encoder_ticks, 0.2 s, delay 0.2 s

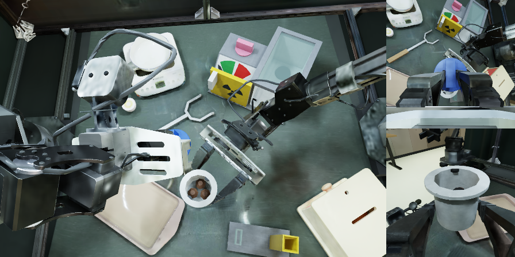R joints -4 21 32 125 64 -152, -130 29 156, -70 71 -7, 71 70 0, 53. L joints -30 4 -15 34 94 -112, -92 70 333, 44 -37 -82, -14 -93 34, 16. Camera -222 9 732, 36 5 -93, -3 -100 -7
1998,2293,2413,3468,2776,324,53,1711,2090,1872,2439,3119,775,16

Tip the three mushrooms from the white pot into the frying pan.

1997,2293,2413,3468,2776,324,42,1723,1936,2251,2481,2864,756,0
